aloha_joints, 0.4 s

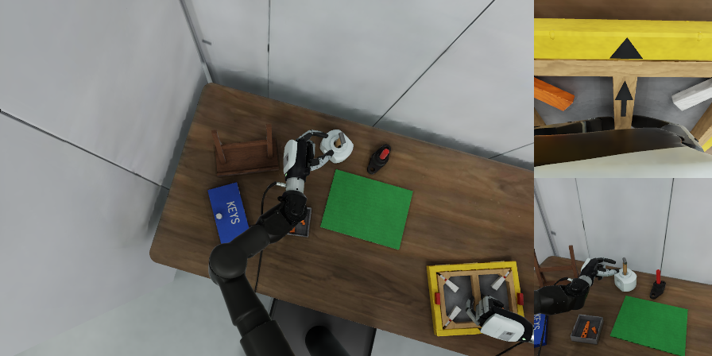R joints -33 -74 82 7 -96 12 -62, 300 -287 22, 43 17 -89, -34 94 2, 17, tips -54 133 169, -50 169 165, -38 120 98, -57 127 97, -78 130 93. L joints -49 48 -74 14 -72 -3 45, 604 255 118, 56 -83 -3, 83 55 7, 35, tips 63 123 172, 58 180 164, 42 123 105, 60 125 99, 80 126 100. Camera 303 350 1218, 14 4 -99, 27 -96 0
[-0.862, 0.838, -1.290, 0.236, -1.256, -0.055, 0.779, 0.37, 0.063, 0.123, 0.172, 0.058, 0.180, 0.164, 0.042, 0.123, 0.105, 0.060, 0.125, 0.099, 0.080, 0.126, 0.100, -0.568, -1.294, 1.433, 0.114, -1.671, 0.208, -1.089, 0.18, -0.054, 0.133, 0.169, -0.050, 0.169, 0.165, -0.038, 0.120, 0.098, -0.057, 0.127, 0.097, -0.078, 0.130, 0.093]

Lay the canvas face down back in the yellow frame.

[-0.862, 0.838, -1.290, 0.236, -1.256, -0.055, 0.779, 0.43, 0.062, 0.124, 0.172, 0.058, 0.180, 0.164, 0.042, 0.123, 0.105, 0.060, 0.125, 0.099, 0.080, 0.126, 0.100, -0.567, -1.295, 1.435, 0.115, -1.674, 0.213, -1.090, 0.19, -0.054, 0.133, 0.169, -0.050, 0.171, 0.166, -0.038, 0.120, 0.098, -0.057, 0.127, 0.097, -0.078, 0.130, 0.093]
